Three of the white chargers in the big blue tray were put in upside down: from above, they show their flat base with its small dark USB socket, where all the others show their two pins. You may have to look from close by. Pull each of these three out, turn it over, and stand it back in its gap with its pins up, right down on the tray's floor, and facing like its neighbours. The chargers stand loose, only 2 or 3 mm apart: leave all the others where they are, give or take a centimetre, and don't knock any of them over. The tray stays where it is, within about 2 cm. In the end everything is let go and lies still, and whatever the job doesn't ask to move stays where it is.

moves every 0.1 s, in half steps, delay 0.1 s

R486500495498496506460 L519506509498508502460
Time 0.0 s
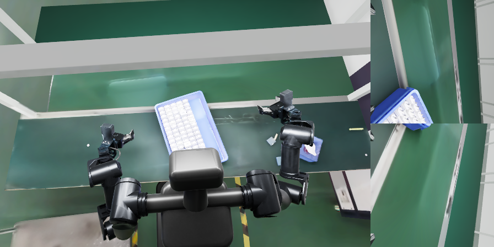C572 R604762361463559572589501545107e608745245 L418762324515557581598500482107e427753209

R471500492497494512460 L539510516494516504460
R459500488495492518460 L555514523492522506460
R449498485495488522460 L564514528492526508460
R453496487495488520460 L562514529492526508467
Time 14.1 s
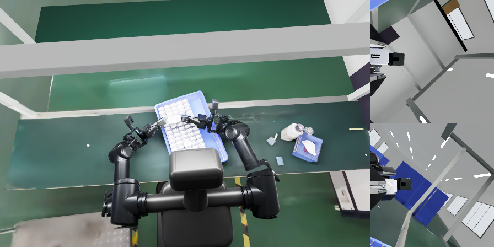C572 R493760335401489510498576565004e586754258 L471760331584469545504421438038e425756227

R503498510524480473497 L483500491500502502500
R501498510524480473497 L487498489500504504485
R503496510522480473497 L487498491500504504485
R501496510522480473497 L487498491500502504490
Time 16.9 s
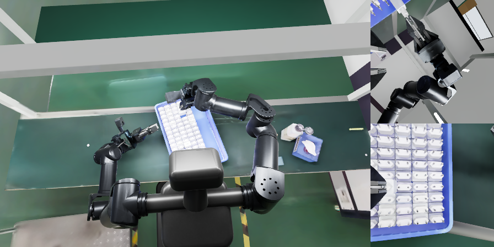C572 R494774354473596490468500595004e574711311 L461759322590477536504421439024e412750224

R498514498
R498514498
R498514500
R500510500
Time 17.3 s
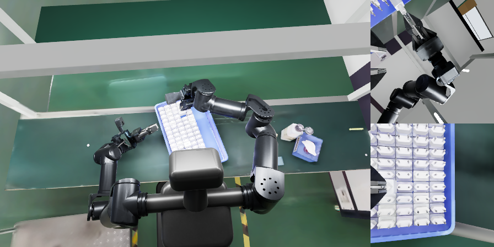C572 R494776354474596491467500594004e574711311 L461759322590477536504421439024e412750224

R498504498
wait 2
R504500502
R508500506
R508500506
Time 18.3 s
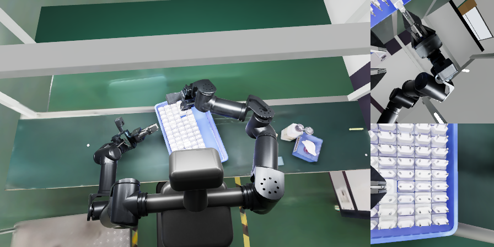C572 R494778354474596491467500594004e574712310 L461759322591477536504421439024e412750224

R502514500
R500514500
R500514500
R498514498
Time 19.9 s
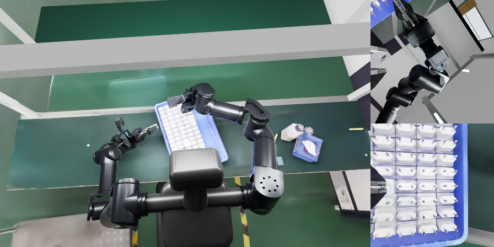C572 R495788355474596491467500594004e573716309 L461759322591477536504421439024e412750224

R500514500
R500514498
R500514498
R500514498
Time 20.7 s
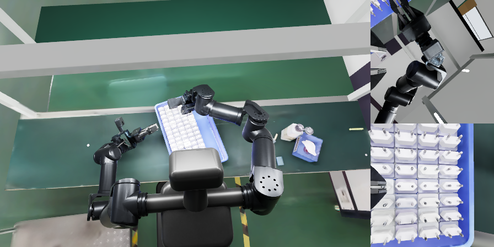C572 R495793355474596491467500594004e572718308 L461759322591477536504421439024e412750224

R500512498
R500508498
hold
hold
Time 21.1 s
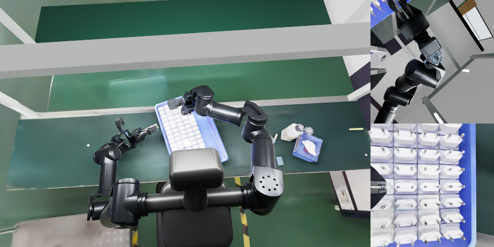C572 R495795354474596491467500594004e571719308 L461759322591477536504421439024e412750224

hold
R498500500500500500514
R498500500500500500512
R500488500500500500509
R500478500
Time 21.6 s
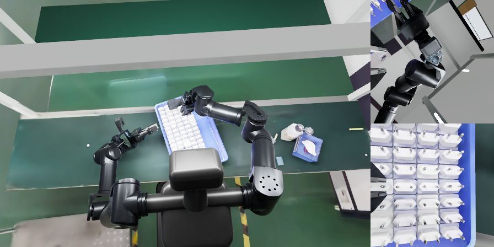C572 R495795354474596491467500594014e571719308 L461759322591477536504421439024e412750224

R502462494
R505450488498500504500
R508456465497500512518
R513468445497502516518
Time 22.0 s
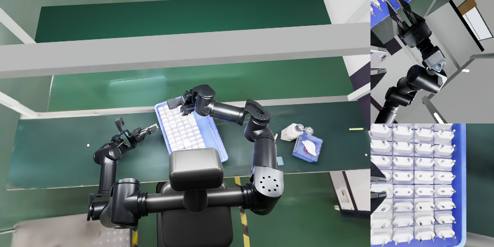C572 R495788351472595490466500594017e575718308 L461759322591477536504421439024e412750224

R512488459497500510512
R511496455496500506500
R513496439496500508500
R513498441496500508500
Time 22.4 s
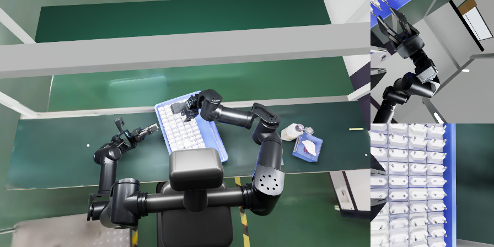C572 R496785341465593488467499594032e584720305 L461759322591477536504421439024e412750224

R515500441496500506500
R512498433496500508500
R513500441496500508500
R515500441496500506500
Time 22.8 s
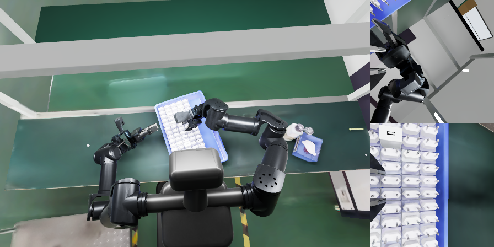C572 R498785329460590486466499594032e592723299 L461759322591477536504421439024e412750224

R515498439496502506500
R513498441496500508500e532522464
R511502451496500506500e526520466
R510506457
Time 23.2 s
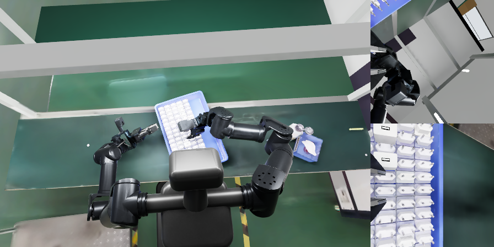C572 R501785318455588485467499594032e598726293 L461759322591477536504421439024e412750224

R508506467498500502500
R507504476
R505502480498500502500
R505500484
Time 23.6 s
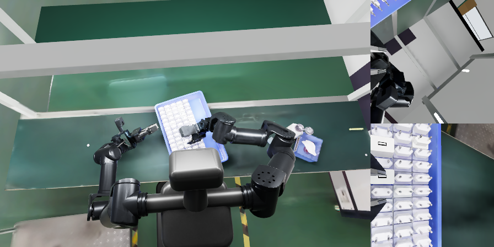C572 R502786311454587484467500594032e601728290 L461759322591477536504421439024e412750224

R505502488
R503504490
R503506490
R505508490
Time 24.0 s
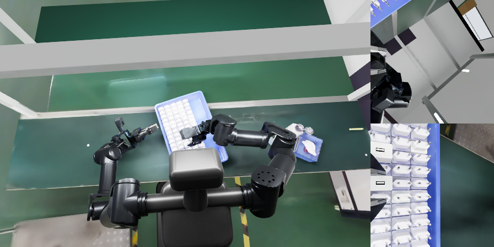C572 R502786309453587483467500594032e602728288 L461759322591477536504421439024e412750224

R506506492
R504502496
hold
hold
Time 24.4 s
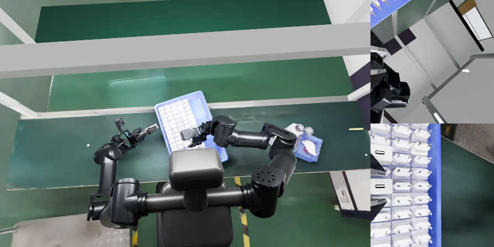C572 R502787308453587483467500594032e603729288 L461759322591477536504421439024e412750224

R504504500
R504510500
R502510500
R502512500
R502512500
R502514500
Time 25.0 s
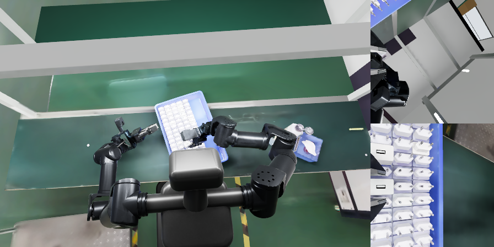C572 R503789308453587484467500594032e603729287 L461759322591477536504421439024e412750224

R502516500
R502514500
R500512500
R500512502
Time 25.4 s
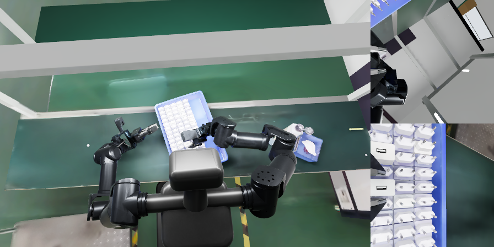C572 R503792308453587483467500594032e603730287 L461759322591477536505421439024e412750224

R500512500
R498506498
hold
R498500500500500502468
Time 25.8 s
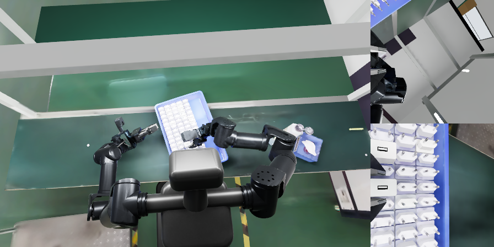C572 R503793308453587483467500594032e603730286 L461759322591477536505421439024e412750224

R498500500500500502468
R500502500500502500478
R502500502500502500477
R500500502500500500477
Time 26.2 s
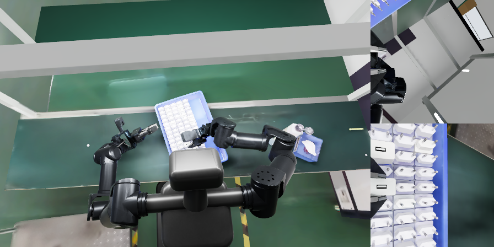C572 R503793308453586484467500594024e603730286 L461759322591477536505421439024e412750224

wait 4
R500496500
R500492500
R500478500
R498466500
R498452502500500502490
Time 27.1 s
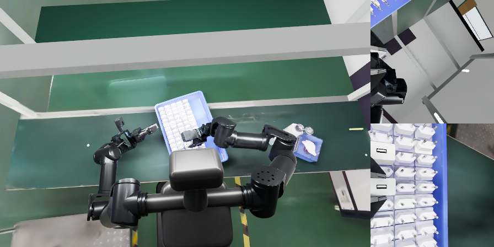C572 R503791308453587483467500594024e603730286 L461759322591477536505421439024e412750224

R498442500498502504490
R496430502497506510490
R496424504493508514490
R498448504495506510490
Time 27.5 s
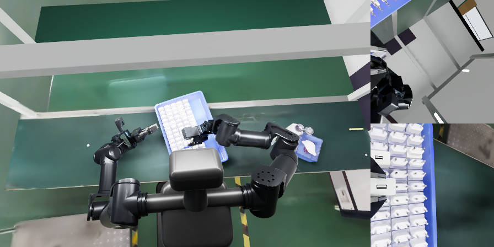C572 R503780308449584482470502595024e605728287 L461759322591477536505421439024e412750224

R498468508491510515490
R498474506481514523490
R501480516479518525490
R501488518479520525490
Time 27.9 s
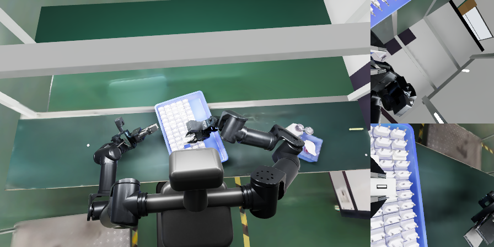C572 R502772309437574479477508597024e608729282 L461759322591477536505421439024e412750224

R501488518480520527490
R503490518480520527490
R503490518479520525490
R501490516477520525490e497530456
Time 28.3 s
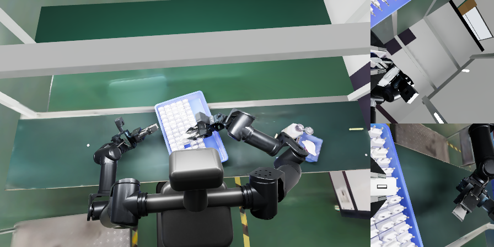C572 R501769313421557479488519597024e610733274 L461759322591477536505421439024e412750224

R499488516480520527490e493532454 L502500500
R497486512478520529490 L504500500
R499488514478520527490 L512500499
R499488516480520527490 L518500501
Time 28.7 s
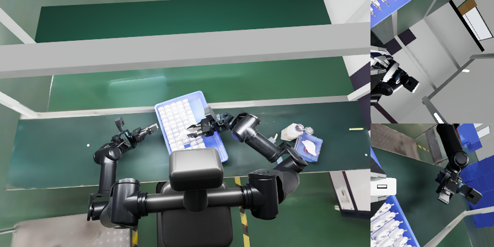C572 R502766317409538484497533594024e610738266 L462759323591478536505421439024e413750224

R497486516480518527490 L526500501
R497486516478518527490 L530500500
R497486518480520527490 L532498500
R499486518480520527490 L532500502
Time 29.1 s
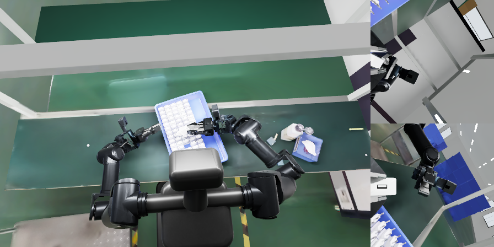C572 R501763320402517492501547588024e607743259 L466759323591478536505421439024e415751224

R499488512480520527490 L534500502
R499492510480518527490 L534498502
R498496502487510517490 L522498501
R498498500487512517490 L518498501
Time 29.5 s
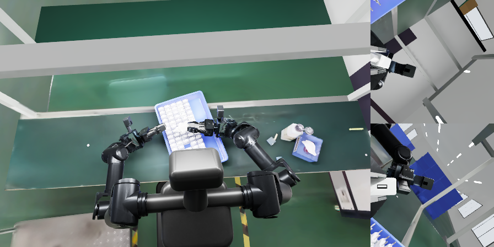C572 R501761323400499504503559581024e603747252 L472759323591478536505421439024e417753224

R500492502485514521490 L518498501
R498500498487512517490 L518498501
R500498502489512515490 L516498501
R500496502487512519490 L514498501
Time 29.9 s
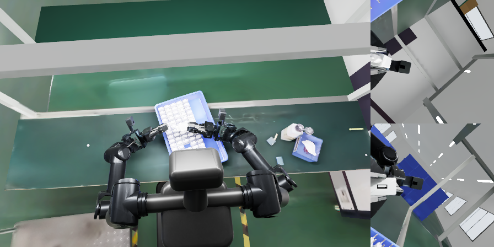C572 R501761323402488513502567575024e600750246 L475759323591478536505421439024e419754224

R500498500487512519490 L514498501
R498498498483516523490 L514500501
R500496500480518527490 L514498501
R500500498483514521490 L510498499
